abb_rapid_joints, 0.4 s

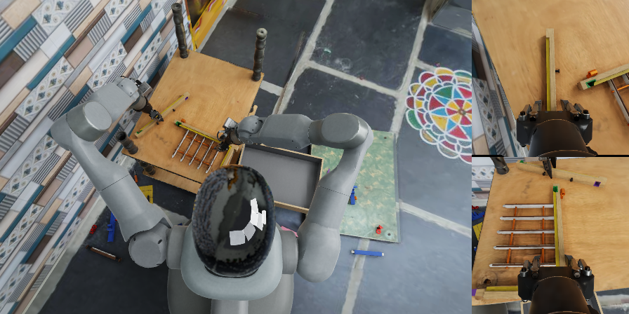R joints 53 76 -103 98 109 -24 -2, 463 110 377, 16 47 -87, 94 -33 -1, 52. L joints 116 55 -34 -74 -102 20 37, 570 395 376, 20 -17 -97, -63 -78 0, 43. Camera -41 0 1533, 36 2 -93, 9 -100 2
T_ROB_R: MoveAbsJ [52.7,76.3,-103.2,97.6,108.6,-24.0,-1.5], vmax, fine, tool0;
T_ROB_R: g_MoveTo 52.0;
T_ROB_L: MoveAbsJ [115.6,54.6,-33.8,-73.6,-101.7,20.4,36.5], vmax, fine, tool0;
T_ROB_L: g_MoveTo 43.0;

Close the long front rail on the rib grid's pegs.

T_ROB_R: g_MoveTo 12.0;
T_ROB_L: MoveAbsJ [115.6,54.7,-33.9,-73.7,-101.8,20.4,35.8], vmax, fine, tool0;
T_ROB_L: g_MoveTo 0.0;
